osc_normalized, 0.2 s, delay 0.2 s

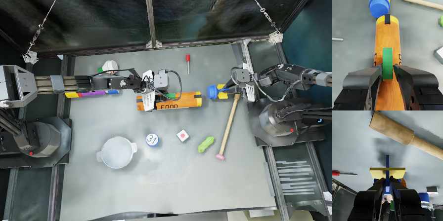R 147 -284 60, 10 69 -72, -99 2 -12, 6. L 128 -35 91, 1 -70 -72, -100 2 -3, 16. Camera -181 -17 835, 32 -1 -95, -9 -100 -1

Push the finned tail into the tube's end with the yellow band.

[-0.036, 0.040, -0.006, -0.014, 0.037, -0.001, 1.00, 0.000, 0.000, 0.000, 0.000, 0.000, 0.000, 1.00]
